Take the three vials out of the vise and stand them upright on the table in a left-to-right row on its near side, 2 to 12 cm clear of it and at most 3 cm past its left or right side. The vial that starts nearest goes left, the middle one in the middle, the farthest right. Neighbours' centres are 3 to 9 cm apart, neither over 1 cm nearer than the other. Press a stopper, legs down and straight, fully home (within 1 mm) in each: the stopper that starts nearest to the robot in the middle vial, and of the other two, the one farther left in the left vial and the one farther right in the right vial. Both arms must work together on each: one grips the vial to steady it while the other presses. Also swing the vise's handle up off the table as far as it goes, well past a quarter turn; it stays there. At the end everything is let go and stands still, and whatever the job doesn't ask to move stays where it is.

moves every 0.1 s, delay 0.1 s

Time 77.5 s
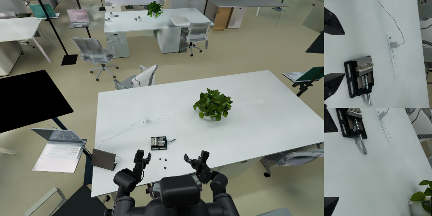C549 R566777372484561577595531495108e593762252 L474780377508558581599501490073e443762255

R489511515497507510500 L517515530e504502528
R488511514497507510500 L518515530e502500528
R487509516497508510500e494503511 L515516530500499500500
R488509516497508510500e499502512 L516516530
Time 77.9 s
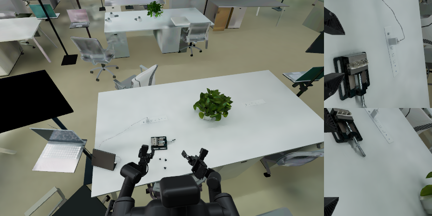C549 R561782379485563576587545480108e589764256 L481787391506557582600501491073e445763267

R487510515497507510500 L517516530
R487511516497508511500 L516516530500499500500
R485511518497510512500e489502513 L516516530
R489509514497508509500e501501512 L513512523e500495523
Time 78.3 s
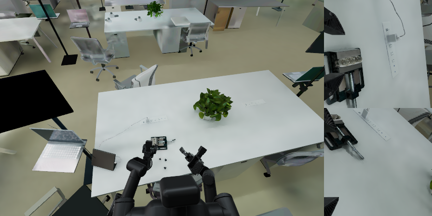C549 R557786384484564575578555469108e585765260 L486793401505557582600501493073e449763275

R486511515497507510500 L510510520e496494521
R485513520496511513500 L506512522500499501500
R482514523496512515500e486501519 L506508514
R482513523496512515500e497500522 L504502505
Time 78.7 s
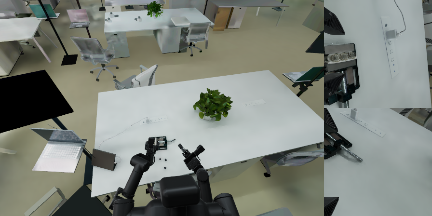C549 R552791391484566574562565456108e581765265 L489798410504558582600501494073e450761283

R483515522495512514500 Le490496504
R482514522495512513500 Le488496504
R481514523496512514500e498498526 L498500501
R482513523496512514500e500497527
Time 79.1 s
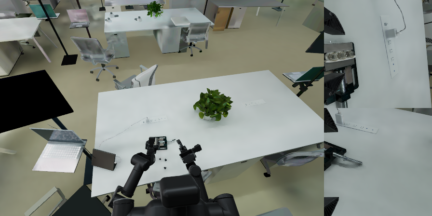C549 R544797401484568572534572440108e578765274 L489798411504557582600501494073e449760285

R489508514498506507500
R490505513499505506500
R491508513498508508500 Le489496503
R489508513497508508500e499496519 Le489496503
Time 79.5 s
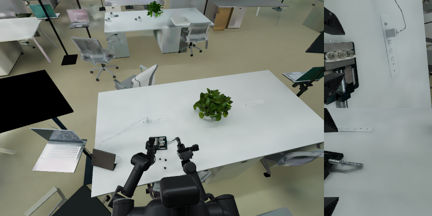C549 R541801406484569571520573434108e577764280 L490798410505558582600501494073e448760285

R492504509498504505500e505496516
R495502509500502502500
R496504508500502501500
R495504507499502502500e506497512
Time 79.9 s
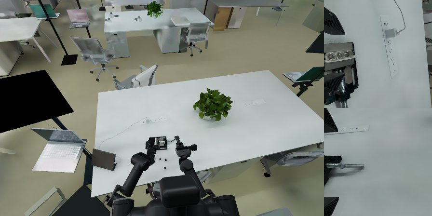C549 R538804410484570570511572431108e578762286 L490798410505558582600501494073e446759286

R496502506e511496513
R498501507500501500500 Le492497502
R496503506500501501500 Le491497502
R496503505500501502500e507496510
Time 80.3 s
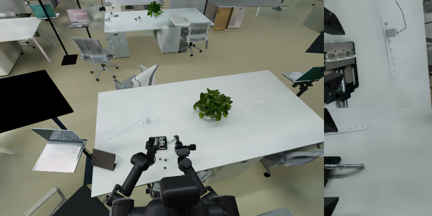C549 R537805412484570570508571430108e579761290 L489798411504558582600501494073e445758287

R497502504e512496511
R500499504
R499499502
hold
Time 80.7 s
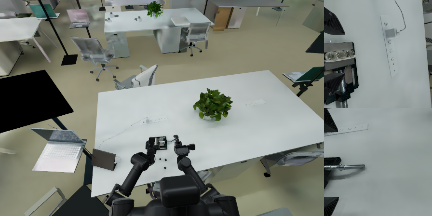C549 R536806413484570570506571430108e581760292 L490798410505558582600501494073e445758287

hold
hold
hold
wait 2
R498504504500495506460 L501504513500500500462
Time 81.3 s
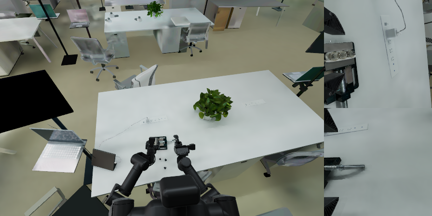C549 R536806413484570570506571430108e582760293 L490798410505558582600501494073e445758288

R497508508499489512460 L502509525500500500462
R506510511499488512460 L504513530501500500470
R507509513500488512460e533487518 L504516529500500500488
R504509513500488513460e530483523 L503517520
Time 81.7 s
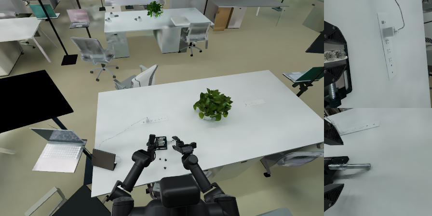C549 R533809415461566564505571430068e588758295 L490802420504557582600501494037e448756293

R505510513500487511460 L502513514
R502509511499493506468 L502508505e498495507
R504509511499499501482 L502503501e494496505
R496505507500499500492 L499500501501501500465
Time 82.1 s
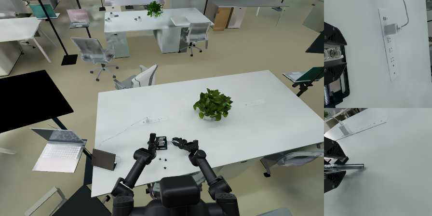C549 R534813420445561558505571430020e595752305 L490807424504558582600501494035e450754298

R497505505 L500500500501501500465
R498502504 L500501499500500500475
R498501502 L500501499500500500482
R498500500500500500489e506497502 L500495500500500500482
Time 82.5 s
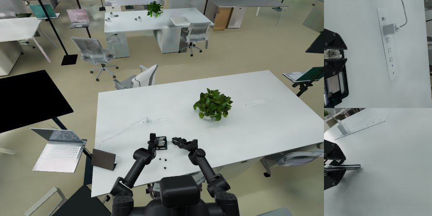C549 R534815421445561557506571430018e594751307 L490806425505557582600501494018e449754299

R498501499500500500489e507497501 L500489500500500500482e492495505
R500500499501500498492 L501476501e489493506
L501465503
R501498499501507494500 L502475503
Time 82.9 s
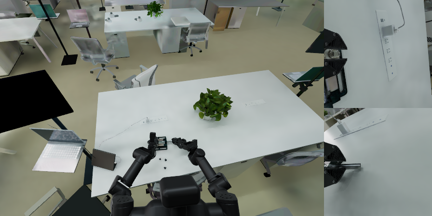C549 R533815421446561558506571430012e594751306 L491800424505558581600501494018e446752300

R502498498501512489500 L500489503
R499498496501514487504 L500498501
R497497495501513487490 L500498501
R497497495501513488490e482502502 L500498501
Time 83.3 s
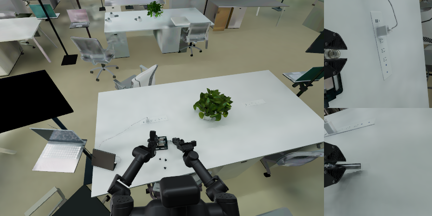C549 R535814421467567566506571430012e590754303 L491797424505557582600501494018e445752300

R497497496500513488504e480498508 L500498501
R497497497500513486500 L500498501
R496497497501513487500
R496498498501507493514 Le495496503
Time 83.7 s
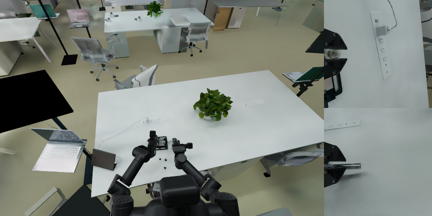C549 R536813420497570571506571430012e581754305 L490797425505557582600501494018e445752300

R495498499500502498506e499494509 Le495496503
R505501503500498502500e517495507
R515502508501495503500 L500502499
R523504508500497502500 L500502499
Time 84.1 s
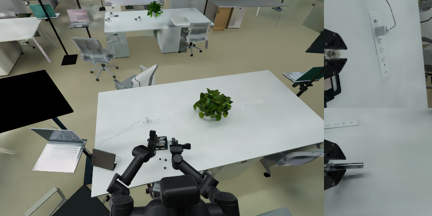C549 R537814421495570571506571430018e581752308 L490796425505557582600501494018e444751301

R522505507
R515504505
R511503503
R505500502
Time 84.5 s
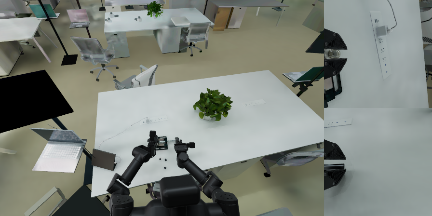C549 R543816423494570571506571430018e586752308 L491797425505557582600501494018e444751301

R503500501e506496505
R502500501501501500491e506495505
R501499500501500499492
R499499498500500500494
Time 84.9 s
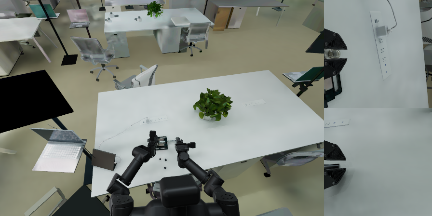C549 R544816424494570571505571430014e587751309 L490797425505557582600501494018e444751301

R499499498 Le496497503
R500494494 Le496496503
R500490489
R497486485501499500500
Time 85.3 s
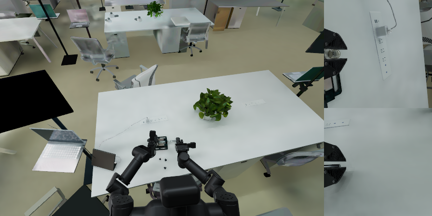C549 R545815422495570571505571430012e589751309 L490797425505557582600501494019e443750302

R494484483500498501500e516500494
R490484483e513500496
R487486485
R489491490
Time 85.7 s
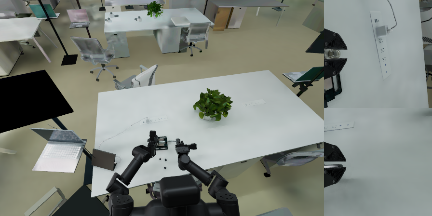C549 R543809416494571570506571429012e594751307 L491797425505557582600501494019e443750302

R488493493501499501500
R487494493
R486494493
R487495494
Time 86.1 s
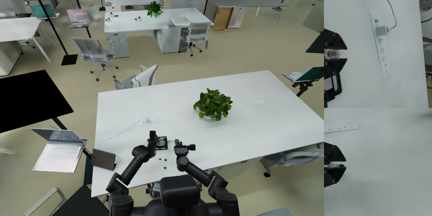C549 R540807413493570571505571430012e594752306 L490797425505557582600501494019e443750302

R491497496
R492498497500498501500
R491497497
R490497497
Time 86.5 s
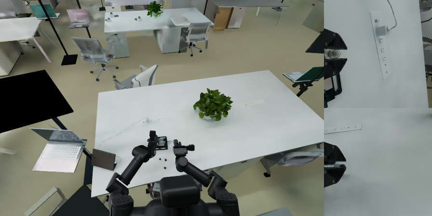C549 R538806412492570571506571430012e593752306 L490797425505557582600501494019e443750302

R490498496
R490497497
R492498498e501497504
R494498498e502497504
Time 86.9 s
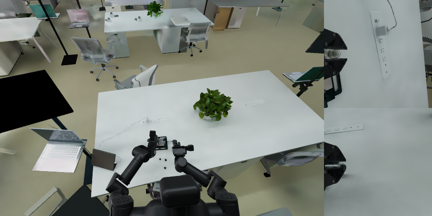C549 R536805411492570571506571430012e592752306 L490797425505557582600501494019e443750302

R496498499
R498499499
R498499499
R498499499
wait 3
R498499499
R496499499
R496499500
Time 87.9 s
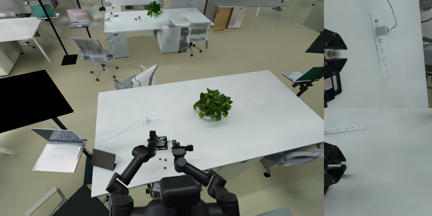C549 R534805411492570570506571430012e592751307 L490797425505557582600501494019e443750302

R496499500
R497499500
R497499500
R497499500
R497499500
R497500500
R498500501
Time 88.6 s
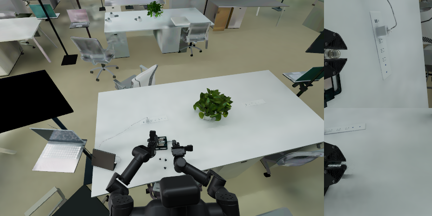C549 R534805411491570571506571430012e592751307 L490797425505557582600501494019e443750302

hold
hold
hold
R501499500500500501515 L500500488499503500490
R501499499500500500515 L500500475499505500490
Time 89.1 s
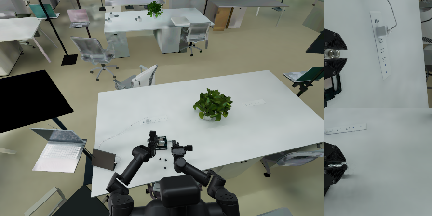C549 R532805411490570571506571430014e592751307 L490797423506557582600501492019e441750300

R504497496500501500512 L500501466500507500490
R505495492 L501501462500507500490
R504495491 L501502466499507500490
R501498486498500499500 L501501466499507500490
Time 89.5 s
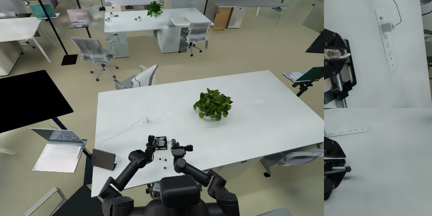C549 R533802409490570571506572431026e593751307 L491797410513558581599501483019e432750292

R499499482497499498500 L500500464500507500490
R497499481497498498500 L501501463500507500490
R496501481494496496514 L501504463500508499490
R495504480491494494514 L501505462500508499490
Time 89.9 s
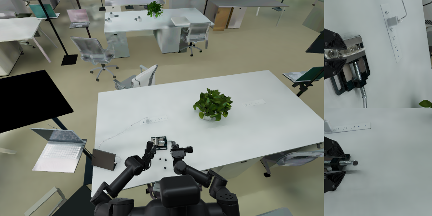C549 R531801403490573568509568428027e594751307 L491797398520557579597501475019e425749284

R495502484491494494511 L500507464499507500490e484496474
R494503482490493494500 L502518471499508500490e491499478
R491503480488491493500 L500528479500508500490
R495502487492494495500 L498525486499505500490
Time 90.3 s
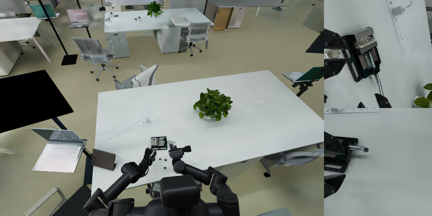C549 R527803392491585552525553419039e595748311 L491802386530557577593501463019e419747275

R494503487492494496500 L500524492
R491508478487491494500 L501523498500502500490
R494504486493473486500 L501523496
R500500498501456479500 L500517497
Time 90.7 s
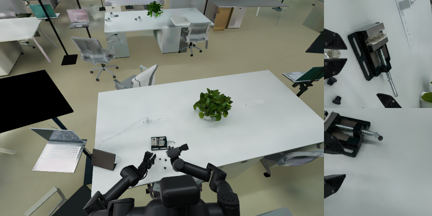C549 R524805386491591541542541419039e595744315 L491810384532557576592501460018e419748273

R509499504505451476500 L502508498500500500514
R507498504505451476500 L502504498500500500512
R508498504504451476500 L501502499500501500511
R508498505504451476500
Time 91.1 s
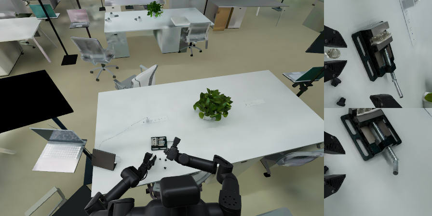C549 R523805385491591540597517482039e603729325 L491813384532557575592501460029e420749272

R508497507505451476500 L500504499507500497500
R507497507505451476500 L501505499514500493500
R505497506505451476500e483470519 L501516491513500492500
R505497506505451476500e480473516 L499517492514500492500
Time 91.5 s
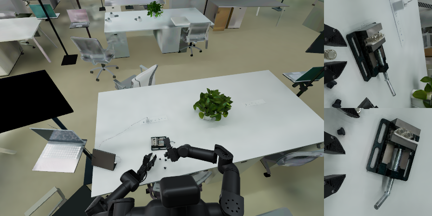C549 R524805385492591540588488545039e600716333 L491813385535543583592501460030e422751269

R503498504504451477500 L499515494515500492500
R503497504504450477500 L498517494514500493500
R503496503505450476500 L499512495507500496470
R503497502505450476500e485465509 L499509497501500500470
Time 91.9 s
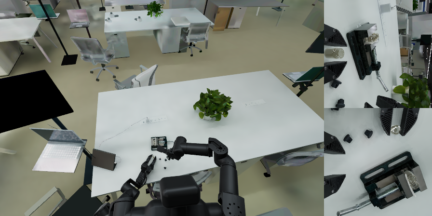C549 R525805387492591540528464589039e592704339 L491816384539521590592500460026e431757265

R503498501505450476500e486462506 L500501500500500500479
R504499499504449476500 L501501500500500500480
R505499499504449476500 L501500500500500500480
R509499503505450475500 L500500500
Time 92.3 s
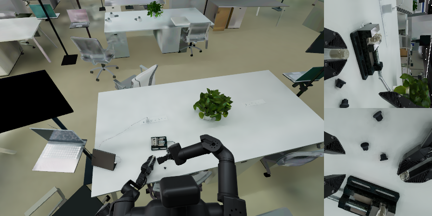C549 R523805386491591540449461577039e585688341 L491818383539521590592500460021e433758265

R509499503505450475500e485471498
R508499503504450475500e489479497
R507501501503451477500
R505499503504451477500
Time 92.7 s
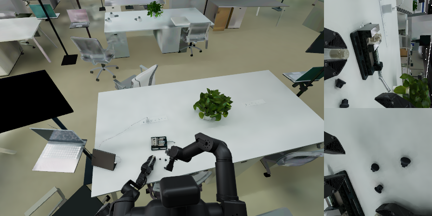C549 R523805386492591541402484515039e577676340 L491818383539521590592500460021e433758265

R500502494497466485500e487493498
R493506484490483492500e500506501
R491504489492494498500
R489505488492495499500
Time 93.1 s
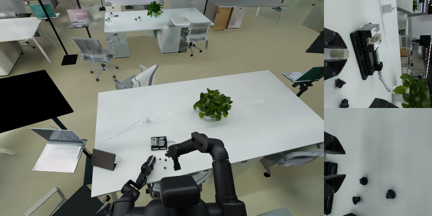C549 R523806383494594533404503474039e572674339 L491818383539521590592501460021e433758265

R491507485491493499500e505515503
R489507486492493499500e508519504
R493506490494497500500
R493507492495497501500
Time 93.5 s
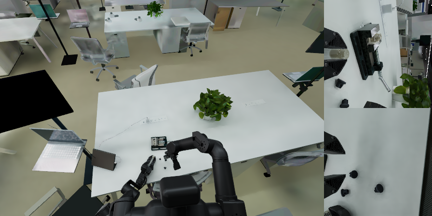C549 R520808377494598521407502464039e573679341 L491818383539521590592501460021e433758265

R495508493496497500500e507517502
R496507494497498500500e511520503
R495507493496499501500
R496506494496498501500
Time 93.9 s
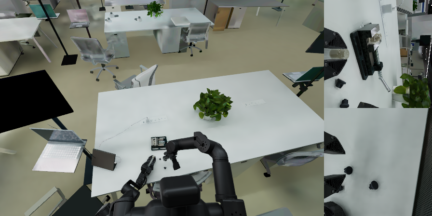C549 R519811375495598517408502461039e574684341 L491818383539521590592501460021e433758265

R496506495497498500500e507517501
R497506495497498500500e510520501
R495505495497500502500
R497502497
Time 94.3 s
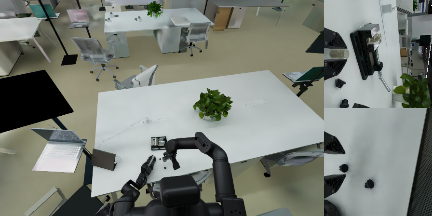C549 R518812374495599514409501458039e575688341 L491818383539521590592501460021e433758265

R499501498
hold
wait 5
R500509501500500500490
R500517503500501500490
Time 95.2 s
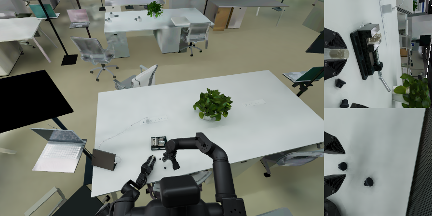C549 R518813374494599513409500459039e576690341 L491818383539521590592501460021e433758265

R500514501500501499492
R501510500e508521499
R501510501e511523498
R498508499499501502470
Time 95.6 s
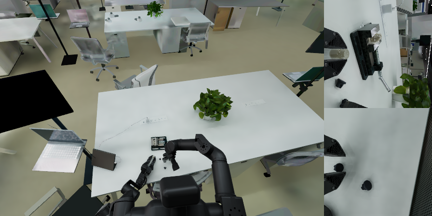C549 R518818374495599514409501458030e576695341 L491818383539521590592501460021e433758265

R498503499499500501470
R500499501500501500479
R500499501500501500483
R499500500500500500483
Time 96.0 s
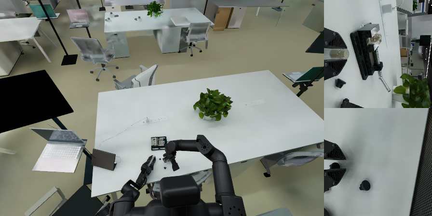C549 R518819374494599513409500459018e577698341 L491818383539521590592501460021e433758265

R499500501500500500483
hold
hold
R500496499
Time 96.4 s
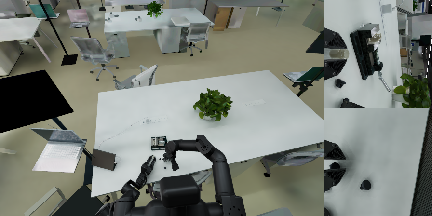C549 R518819374494599513409500459018e577698341 L491818383539521590592501460021e433758265

R500491500
R500483502
R500478503e515496500
R500485502e512500499
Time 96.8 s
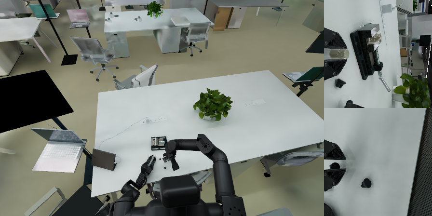C549 R518815374495599513409501459018e578696341 L491818383539521590592501460021e433758265

R498495500
R499500498
hold
hold
